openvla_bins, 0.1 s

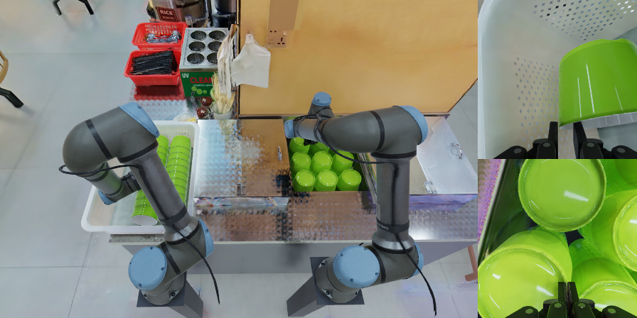R 346 -81 1440, 0 56 83, 35 77 -53, 4. L -547 -19 1313, -52 2 86, 74 51 44, 17. Camera 1188, 0 -56 -83

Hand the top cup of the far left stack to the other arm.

128 123 121 128 128 128 1 133 126 114 128 128 128 52
